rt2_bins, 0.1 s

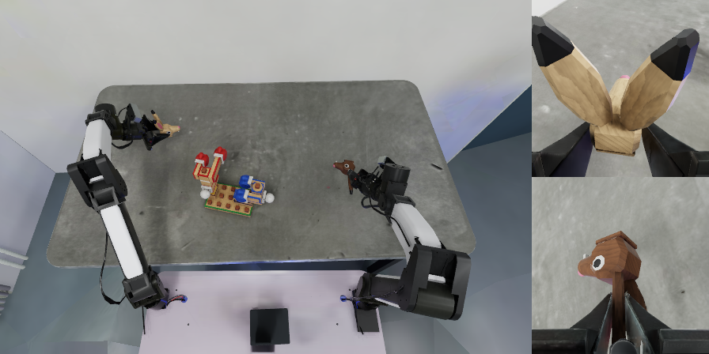R 356 -292 96, 70 30 -65, -22 -78 -59, 9. L 548 350 83, 40 -76 -51, -88 -47 0, 37. Camera -90 -9 918, 48 0 -88, 0 -100 0

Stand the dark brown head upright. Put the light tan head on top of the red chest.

0 130 130 133 133 136 125 255 125 124 139 129 127 134 255
